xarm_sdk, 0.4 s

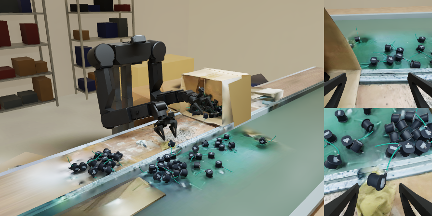R 476 -105 71, 64 -13 -76, -20 -98 1, 65. L 445 231 122, 93 1 -36, 0 -100 -2, 99. Camera 1408 -997 700, -70 63 -34, 67 74 0
right.set_servo_cartesian([476.1, -104.6, 70.6, 179.4, -40.9, -10.9])
right.set_gripper_position(550)
left.set_servo_cartesian([445.1, 231.3, 121.8, -176.4, -68.9, -3.5])
left.set_gripper_position(840)

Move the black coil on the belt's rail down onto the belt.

right.set_servo_cartesian([485.0, -102.0, 53.8, 179.6, -40.1, -15.9])
right.set_gripper_position(561)
left.set_servo_cartesian([445.1, 231.3, 121.9, -176.3, -68.9, -3.5])
